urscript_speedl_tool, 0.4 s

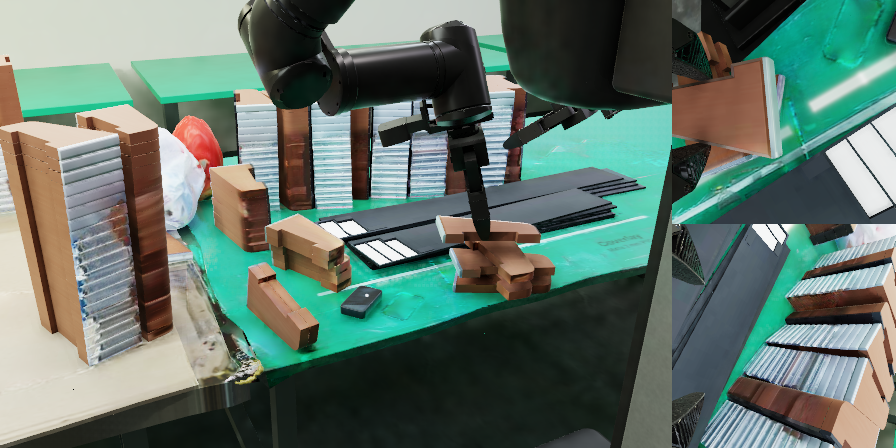R 333 355 1196, -65 60 47, 59 0 81, 92. L 236 428 956, 24 97 -3, 13 0 99, 56. Camera 524, 0 40 92, 100 1 0

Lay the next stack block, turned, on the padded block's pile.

speedl(in_tool([0.000, 0.000, 0.000, 0.00, 0.00, 0.00]), a=5) # right
rq_move(1) # right
speedl(in_tool([-0.038, -0.003, 0.062, -0.03, 0.01, -0.11]), a=5) # left
rq_move(135) # left
